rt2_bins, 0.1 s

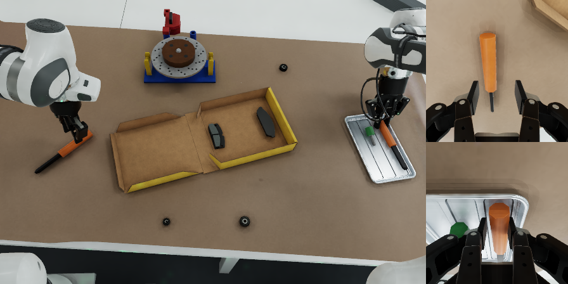R 547 -547 19, -49 -10 -87, 21 -98 0, 29. L 418 396 70, -18 15 -97, -66 -75 0, 50. Camera -9 7 837, 49 -1 -87, 4 -100 4

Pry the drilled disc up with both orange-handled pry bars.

0 128 128 128 128 128 128 168 128 128 128 128 127 128 109
